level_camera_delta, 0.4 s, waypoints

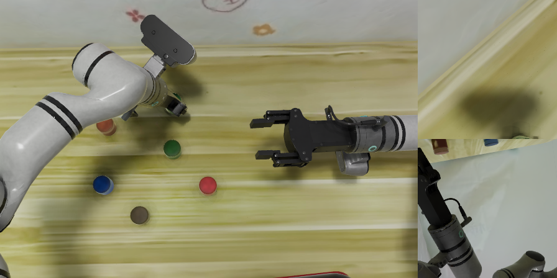R 82 621 149, -98 -20 -9, 12 -17 -98, 46. L -72 817 276, 18 96 22, 74 1 -67, 35. Camera 863, 0 97 23, 100 0 0

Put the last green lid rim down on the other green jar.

R500500500500500500501 L500503498499499500511
